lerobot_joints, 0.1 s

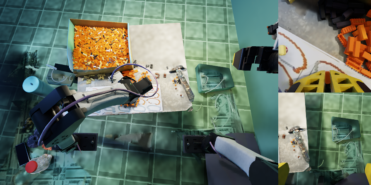R joints -12 77 98 -82 -6 -10, 278 -352 317, 49 -1 -87, -1 -100 0, 94. L joints -54 112 65 -44 -31 -89, 259 99 16, 41 32 -85, 58 -82 -3, 5. Camera 60 -4 725, 25 2 -97, 2 -100 -1
{"right_j1.pos": -12.3, "right_j2.pos": 76.9, "right_j3.pos": 97.7, "right_j4.pos": -82.1, "right_j5.pos": -5.8, "right_j6.pos": -10.2, "right_grip.pos": 100, "left_j1.pos": -53.9, "left_j2.pos": 111.8, "left_j3.pos": 64.6, "left_j4.pos": -44.2, "left_j5.pos": -31.2, "left_j6.pos": -89.0, "left_grip.pos": 6}

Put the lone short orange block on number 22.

{"right_j1.pos": -12.3, "right_j2.pos": 76.9, "right_j3.pos": 97.7, "right_j4.pos": -82.1, "right_j5.pos": -5.8, "right_j6.pos": -10.2, "right_grip.pos": 100, "left_j1.pos": -54.0, "left_j2.pos": 110.6, "left_j3.pos": 63.6, "left_j4.pos": -42.1, "left_j5.pos": -30.8, "left_j6.pos": -88.0, "left_grip.pos": 0}
